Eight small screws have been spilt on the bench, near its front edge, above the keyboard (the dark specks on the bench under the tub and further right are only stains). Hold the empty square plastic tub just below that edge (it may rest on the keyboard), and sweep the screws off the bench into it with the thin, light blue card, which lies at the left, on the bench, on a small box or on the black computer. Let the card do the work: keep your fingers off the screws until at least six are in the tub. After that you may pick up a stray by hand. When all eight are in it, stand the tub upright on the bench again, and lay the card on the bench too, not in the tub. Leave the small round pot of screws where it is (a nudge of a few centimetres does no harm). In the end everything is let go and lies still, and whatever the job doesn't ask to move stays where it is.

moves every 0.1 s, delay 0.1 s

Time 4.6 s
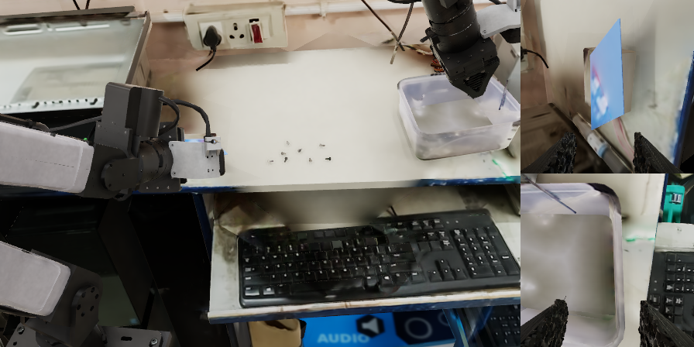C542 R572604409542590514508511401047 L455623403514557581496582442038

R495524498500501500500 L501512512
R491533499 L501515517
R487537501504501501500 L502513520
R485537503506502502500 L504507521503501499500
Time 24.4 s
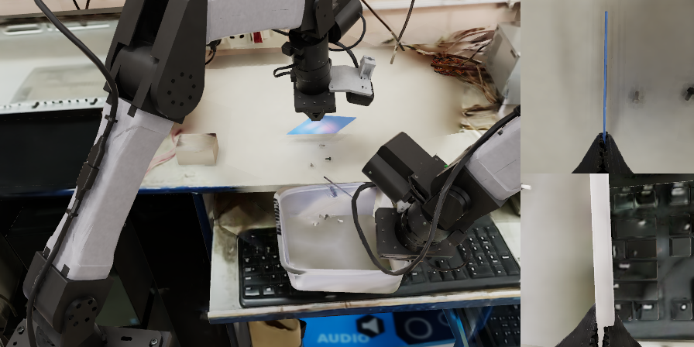C542 R537649368491591541599511497003 L514629427509596527495528404001

R498504507 L504519499
R498504508 L504516498
R497504508 L503515487499499499500
R497504508 L502514479497499500500
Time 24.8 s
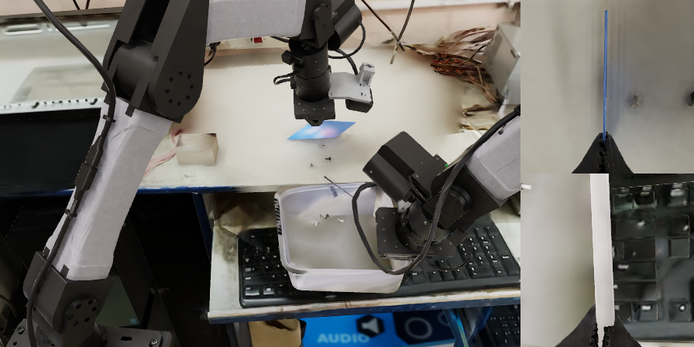C542 R537649368491591541599511497003 L513631427509595529495530405001

R496504507 L502514467494499500500
R496504507 L502514457491499500500
R496504507 L501513447488500500500
R496504507 L500513439485500500500
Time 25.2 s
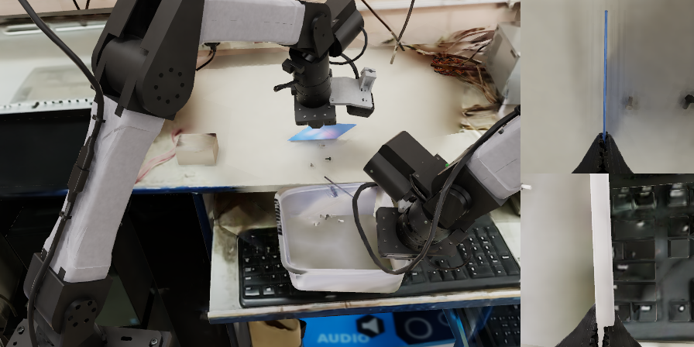C542 R538649368491591541599511497003 L514631424509593534496535406001

R495502507 L499513436483500501500
R494500507 L497513435483500501500
R495499507 L495512435482499501500
R495498507 L493512433481499502500
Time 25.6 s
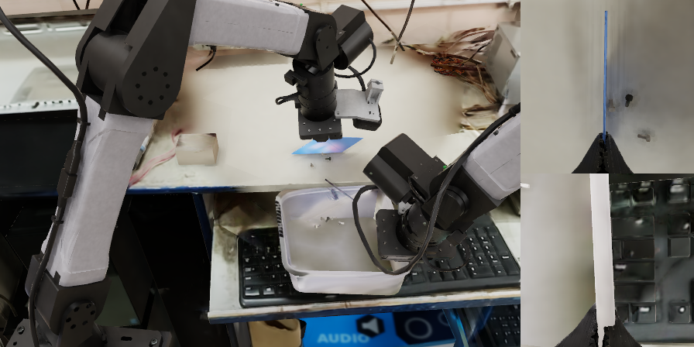C542 R538650368492591540599510497003 L515631414511594532496532406001

R495498507 L493509434480499502500
R495498507 L491507434480499503500
R495498507 L490498438480499503500
R495498507 L488488444482499504500
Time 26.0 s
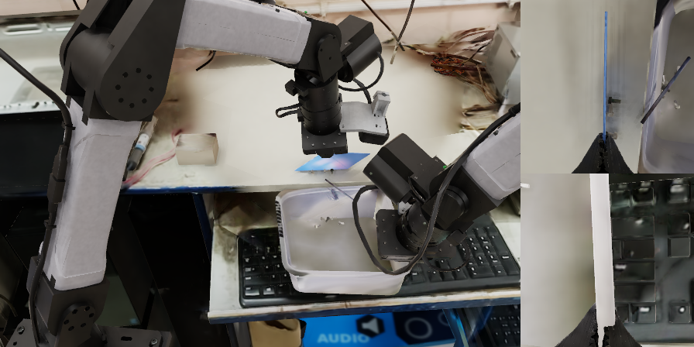C542 R538650368492591540599510497003 L516631402512596526496527404001

R495498507 L486478460486499504500
R495498507 L484468476491498503500
R495498507 L488468487495498501500
R495498507 L493462503501498497500
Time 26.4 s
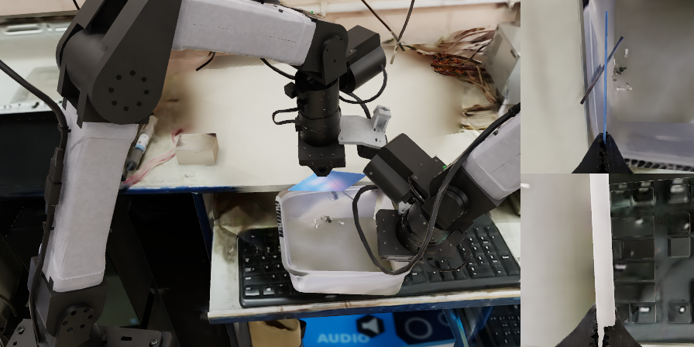C542 R538650368492591540599510497003 L512631393506599515493515401001

R495498507 L496462510504498495500
R495498507 L495464514505498495500
R495498507 L494466516505499496500
R495498507 L494467515506499496500
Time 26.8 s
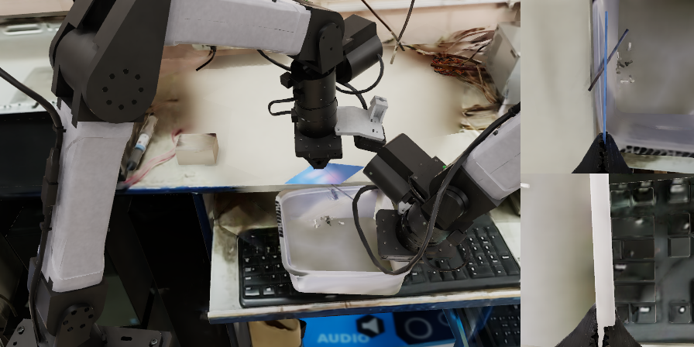C542 R538650368492591540599510497003 L511628394506599515495516401001

R495498507 L496469511505500497500
R495497507 L496469510505500497500
R495497507 L496469511506500497500
R495498507 L495469513506500497500
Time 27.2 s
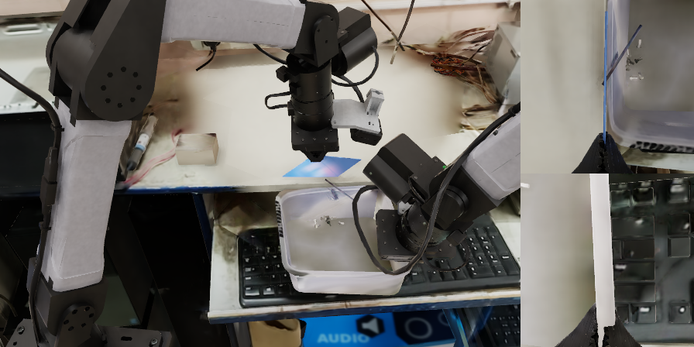C542 R538650368492591540599510497003 L511626397507598517495517402001

R495498507 L495469514506499497500
R495498507 L496468513506499497500
R495497507 L497470510506499497500
R495497507 L497472507505500497500
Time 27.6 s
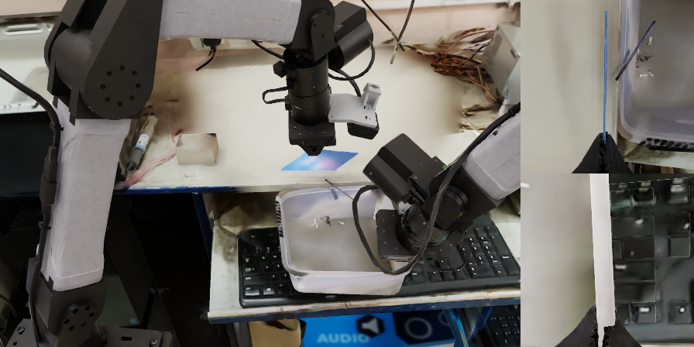C542 R538650368492591540599510497003 L510625399507598519495519402001

R495497507 L497473505504500497500
R495497507 L497473505504500497500
R495497507 L497473505504499497500
R495497507 L497473505504499497500
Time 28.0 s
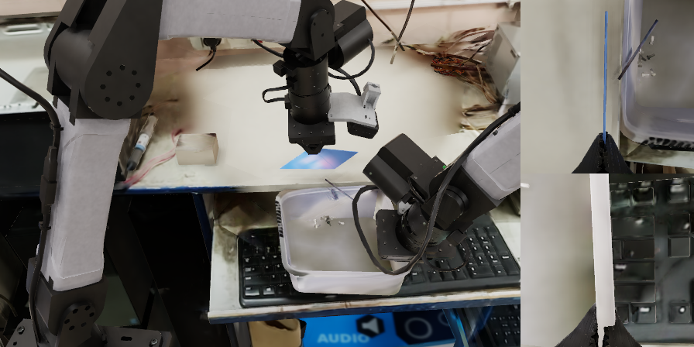C542 R538650368492591540599510497003 L510625399507598519494520402001

R495497507 L498476505504499497500
R495497507 L499484503503499498500
R495497506 L499495500
R495497507 L499503499
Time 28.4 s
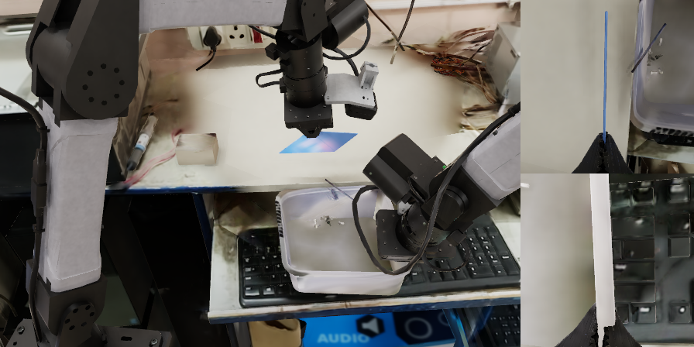C542 R538650368492591540599510497003 L509617401511597524496524403001

R495497507 L499504499
R495497507 L500504500
R495497507502501502497 L501504500
R495497507 L501504500
R495497507 L501504500
R495497506 L501504500
R495497507502501502497 L501503500
R495497507 L501504500
R495497507502501502497 L501503500
R495495502 L497504502501500500500
R495492498 L494504505502500500500
R496485490 L486505509505500500500
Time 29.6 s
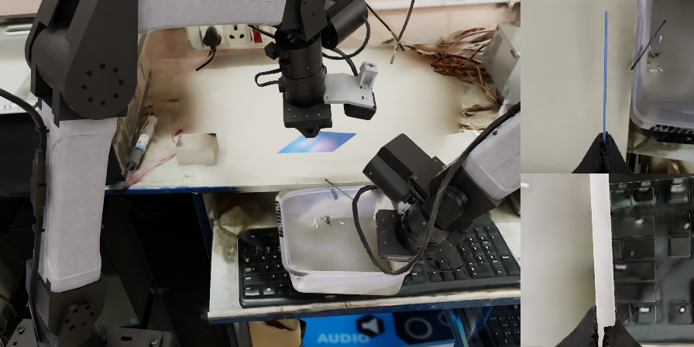C542 R538651368492591540599510497003 L509617401510597523496524403001

R498478482 L480505514508500500500
R509468479 L478500517511501499500
R522463477 L481491520514502496500
R528475478498501497497 L490487518514502495500
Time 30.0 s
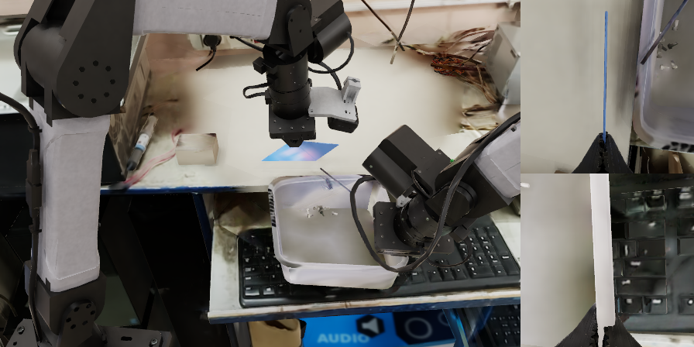C542 R535643367486589544599516498003 L502623403505596526496526404001

R537484479496501494497 L492488518513502495500
R546489480494500493497 L492490518512502496500
R548487480494499493497 L489493517512502497500
R546483481495497495497 L487492517512501497500
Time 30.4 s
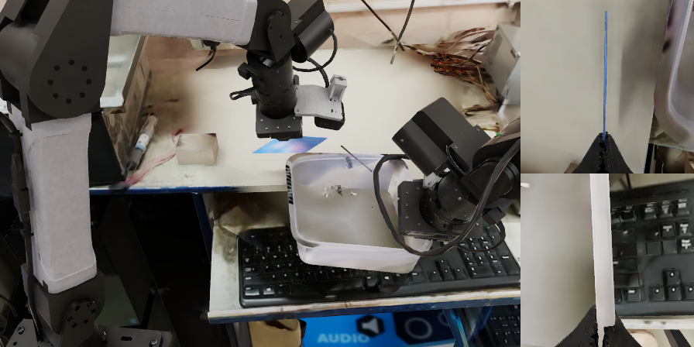C542 R544633366488588546598517493003 L498622406507594534496534406001

R542484479494494495497 L488490517513502496500
R541486479493494496497 L489489517513502496500
R538485483493493496497 L488490519513502496500
R535482489494492497497 L488490520514501496500
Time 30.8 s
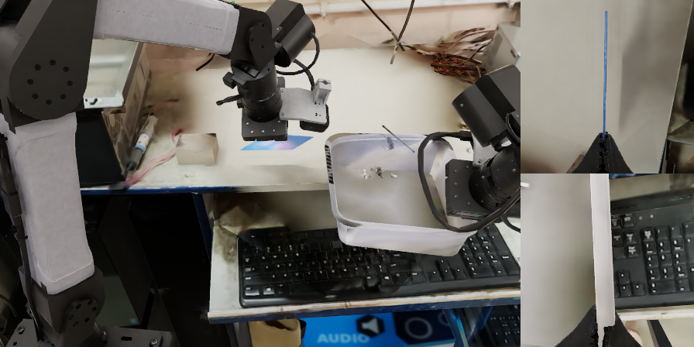C542 R558626366492588546598514490003 L492623409507591540495540409001

R524483493495491499497 L490491518513501496500
R512486507497491500497 L494492516514501496500
R502492518497490501497 L498492516515502496500
R498497526497491501497 L499493515515502496500
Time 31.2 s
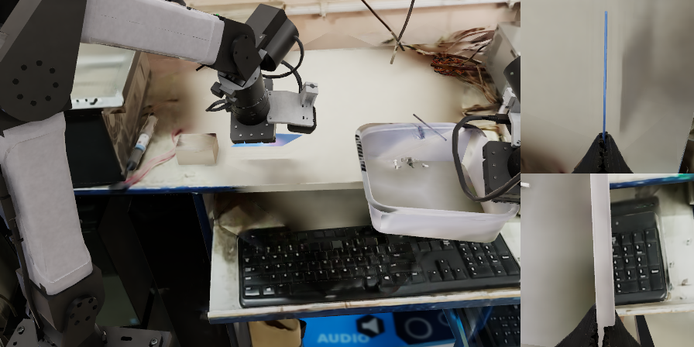C542 R568622368494590544599512490003 L488625412508588547495547412001

R497499533498493501497 L500493516515501496500
R495497539501493502497 L501493516516501496500
R494494546504494503497 L502493516516500496500
R493492534505494503497 L503490514514500496500
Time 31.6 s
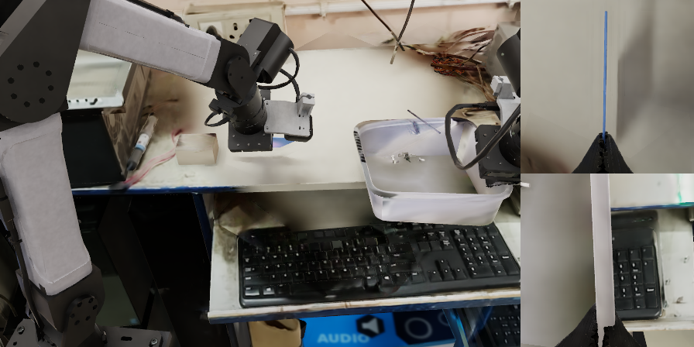C542 R570624378494592538599510491003 L487628414508584553494554416001

R493493534505495503497 L504489515514500495500
R493493536504495503497 L504491514515501495500
R494495546503496503497 L503495513515501496500
R494494534503496503497 L503492511513501497500
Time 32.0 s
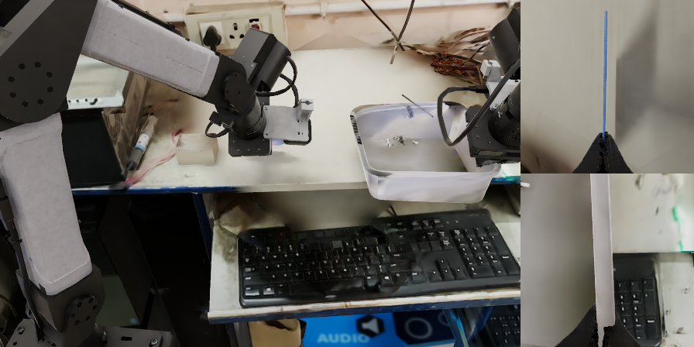C542 R571624390494592539599510492003 L487630416509580560494560421001

R494494533503495503497 L504490513514500496500
R494495534502495503497 L505493513514500496500
R495497543502496503497 L503498512514501497500
R494498530501496503497 L503497510512501497500
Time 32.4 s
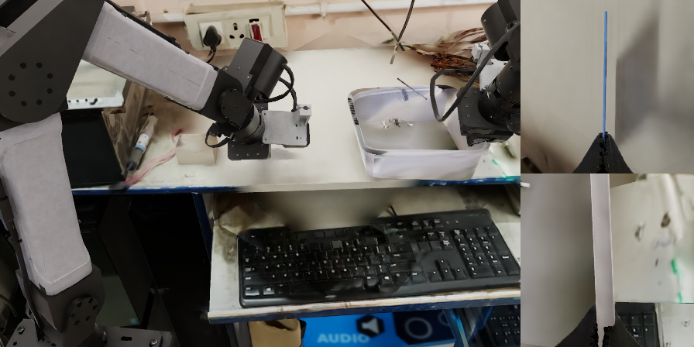C542 R571624402493591540599511493003 L486630418510574566495567426001

R494498528501496503497 L504499510511501497500
R493498527501495503497 L504502508509500498500
R494498531501496502497 L503505507508500498500
R494500523499496502497 L502505505507500499500
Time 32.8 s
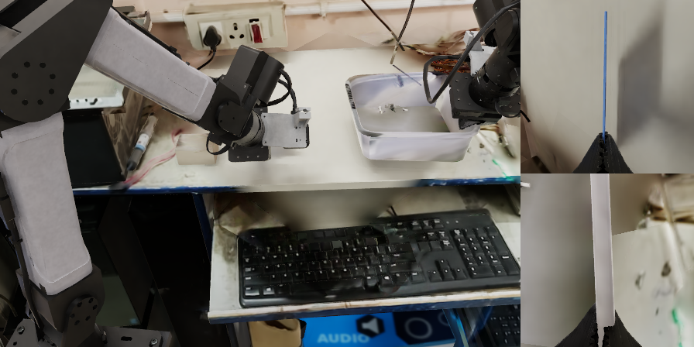C542 R572625414493591542599511493003 L487631420511569571496572431001

R494504514499496502497 L502506504506501498500
R494507508498496502497 L503505504505501498500
R494510504497496502497 L503506503504501498500
R493508504498496503497 L503506502504501499500
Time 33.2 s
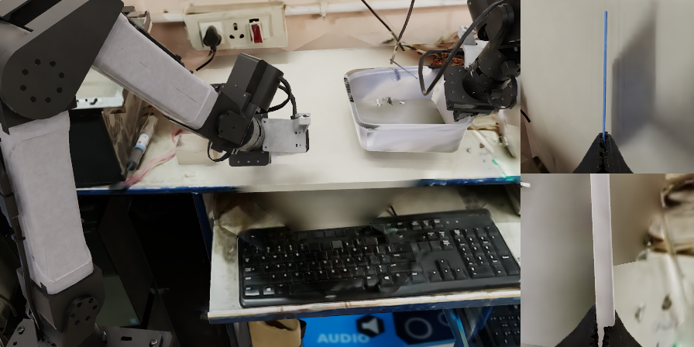C542 R572627420493590542599511493003 L487633421511568573496574432001

R492506503499496503497 L503505502504501499500
R492504502500496503497 L502505501503500499500
R492505503501496503497 L502505502503500499500
R492504503501497503497 L501505501503500499500
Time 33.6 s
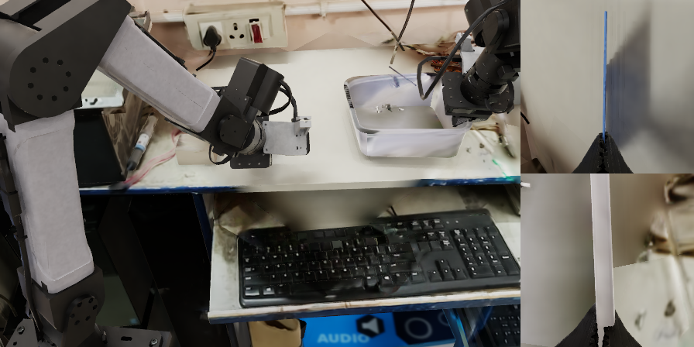C542 R572630420493591540599511493003 L487634421511567573496574433001

R492504502501497503497 L501505501503500499500
R492505501501497502497 L500504500
R492505500500497502497 L500504499
R492505499500497502497 L500504499
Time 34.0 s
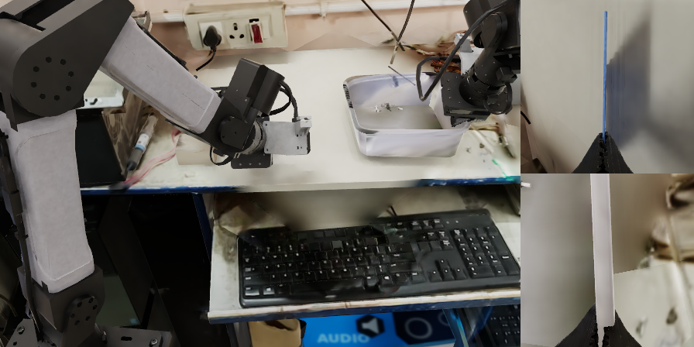C542 R572630422493591541599511493003 L487634422511566574496575434001

R492505497499497502497 L500504499
R493504497500497502497 L500504500
R493503497499497502497 L500503500
R492503497499497502497 L500503499
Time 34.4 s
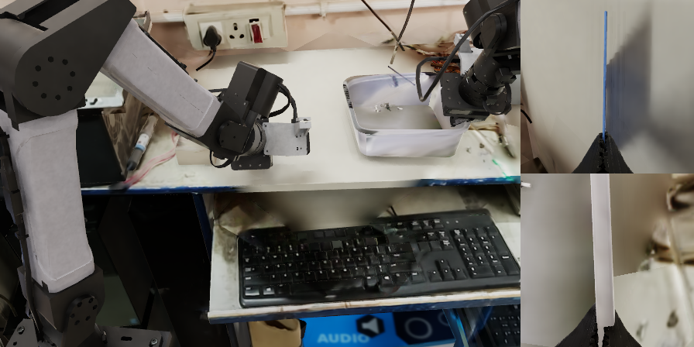C542 R572631422492591542599511494003 L487634422512565575497576435001

R493504496499497502497 L499503498
R494504496499497502497 L499503498
R496504496 L499502498
R498503497 L499503498
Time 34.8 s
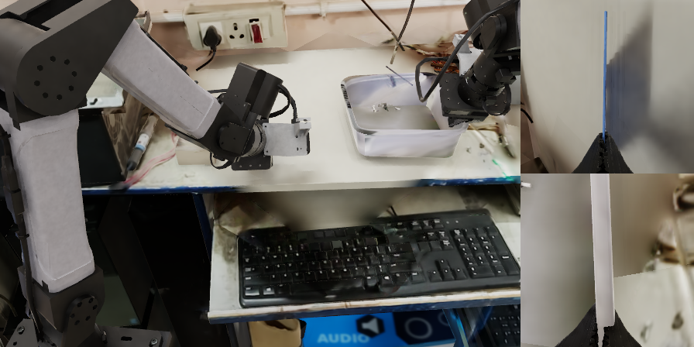C542 R571631422490591541599513495003 L487634422512564576498577436001

R499501499 L499503498
L499502498
L499502498
L499502498
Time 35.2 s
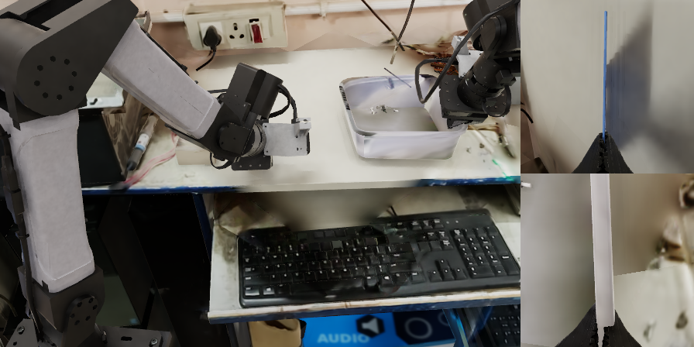C542 R571631421489591541599513496003 L487634422512564576497577436001

L499502498
R500501499500500500514 L499503498499500501514
R500501499500500500510 L499503498499500501510
R500501499500500500533 L499503497499500500523
R501501499500501499524 L502497499501500499515
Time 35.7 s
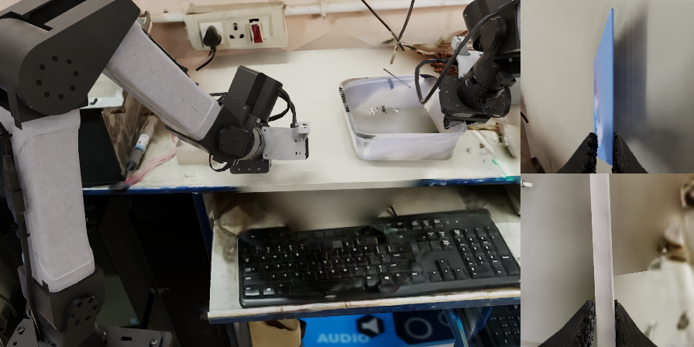C542 R571632421489590541599514496019 L486636421511566574496575434015

R501498498500501499519 L503493494502500498512
R502495497499501499506 L504491488502500498500
R503484495 L504486482502500497500
R503473493 L503482477502500496500
